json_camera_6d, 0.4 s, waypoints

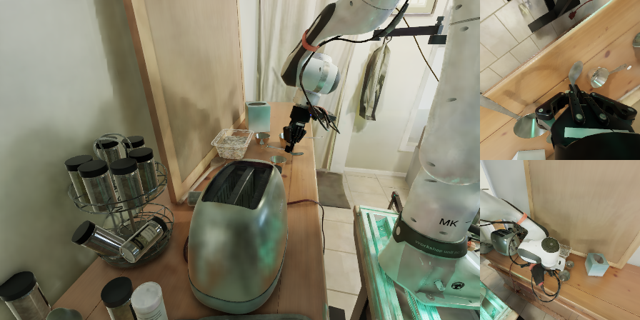R 191 -43 936, -25 93 28, -70 2 -71, 8. Camera 419, -2 -90 -44
{"arm": {"position": [0.191, -0.043, 0.936], "rotation": [0.668, 0.377, -0.641, -0.699, 0.023, -0.714], "gripper": 0.008}}

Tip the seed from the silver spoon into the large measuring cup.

{"arm": {"position": [0.197, -0.023, 0.937], "rotation": [0.662, 0.385, -0.643, -0.708, 0.039, -0.705], "gripper": 0.000}}
